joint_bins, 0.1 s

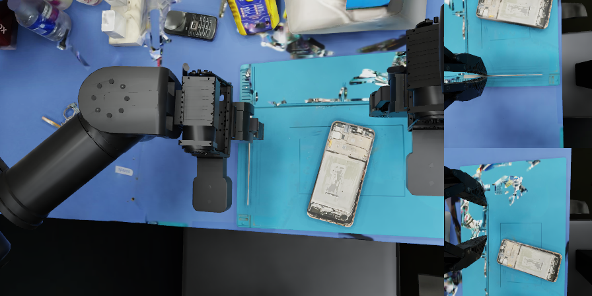R joints -15 -53 39 -100 65 -55 62, 282 -274 88, 0 0 -100, 0 100 0, 60. L joints -18 13 -54 -86 -78 -40 -81, 256 -11 38, 1 -1 -100, 2 100 -1, 6. Camera 156 -204 848, 9 28 -96, 2 -96 -28

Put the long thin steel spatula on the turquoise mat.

128 128 128 128 128 128 128 161 124 130 120 131 132 135 132 0
